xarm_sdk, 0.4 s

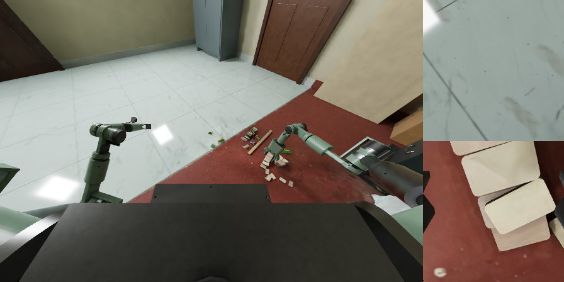R 601 -482 79, 0 0 -100, -82 -57 0, 59. L 675 456 367, 74 1 -67, -2 -100 -3, 75. Base. Camera 104 2 941, 61 0 -79, 0 -100 1
right.set_servo_cartesian([600.6, -481.8, 79.0, 179.9, 0.1, -55.3])
right.set_gripper_position(661)
left.set_servo_cartesian([674.8, 456.2, 366.5, -177.7, -47.9, -2.6])
left.set_gripper_position(850)
base.move(0.0, 0.0, 0.0)

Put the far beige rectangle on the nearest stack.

right.set_servo_cartesian([600.8, -481.1, 103.2, 180.2, 0.0, -69.6])
right.set_gripper_position(678)
left.set_servo_cartesian([674.8, 456.3, 366.5, -177.7, -47.9, -2.6])
